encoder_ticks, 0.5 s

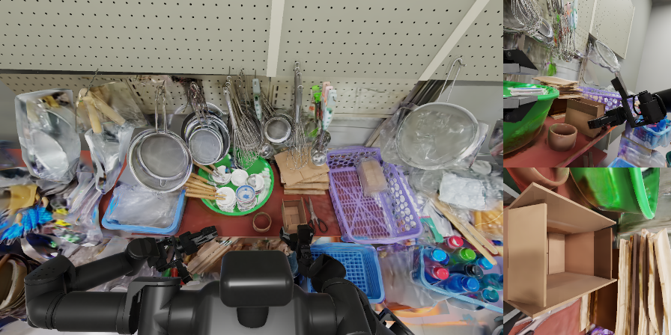R joints 25 -44 24 -131 -40 19 -39, 347 -185 42, 85 9 -52, 11 -99 0, 104. L joints -14 92 -65 -128 -39 -13 38, 270 155 187, 48 -88 -4, -16 -5 -99, 27. Camera 7 10 1172, 49 0 -87, 2 -100 1
2327,1552,2322,558,1589,2260,1606,104,1885,3097,1311,592,1607,1897,2483,27

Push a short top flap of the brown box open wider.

2344,1510,2247,431,1433,2398,1510,103,1885,3097,1311,592,1607,1897,2483,26
